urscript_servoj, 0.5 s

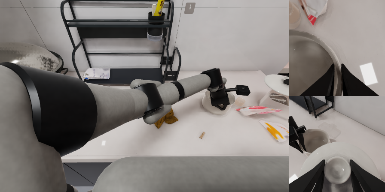R joints -13 107 -32 -84 83 -22 -66, 460 -509 228, 65 60 -48, 68 -74 0, 38. L joints -39 -27 -58 -53 -15 36 -58, 453 -317 62, -13 -52 -85, -96 26 -1, 11. Torso joints 636. Base. Camera 62 58 550, 69 0 -72, 0 -100 0
servoj([-0.2239, 1.8702, -0.5499, -1.4716, 1.4549, -0.3892, -1.1437]) # right
rq_move(146) # right
servoj([-0.6730, -0.4688, -1.0166, -0.9235, -0.2655, 0.6221, -1.0042]) # left
rq_move(225) # left
set_torso([0.636])
set_base([0.000, 0.000, 0.0000])

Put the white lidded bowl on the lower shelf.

rq_move(255) # right
servoj([-0.7129, -0.3793, -1.0387, -1.0650, -0.2185, 0.6950, -1.0039]) # left
rq_move(255) # left
set_base([0.000, 0.000, -0.0002])
